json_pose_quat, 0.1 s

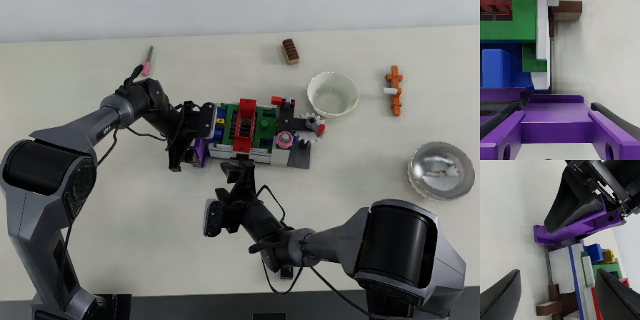R 259 45 86, 75 47 -45, 61 -24 76, 60. L 347 107 56, -6 -33 -94, -99 16 0, 56. Camera -17 -1 830, 40 1 -92, -2 -100 -2
{"right": {"position": [0.259, 0.045, 0.086], "rotation": [0.118, 0.601, 0.605, 0.509], "gripper": 0.060}, "left": {"position": [0.347, 0.107, 0.056], "rotation": [0.131, 0.640, -0.749, 0.110], "gripper": 0.056}}

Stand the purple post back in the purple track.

{"left": {"position": [0.350, 0.107, 0.051], "rotation": [0.131, 0.645, -0.745, 0.109], "gripper": 0.014}}
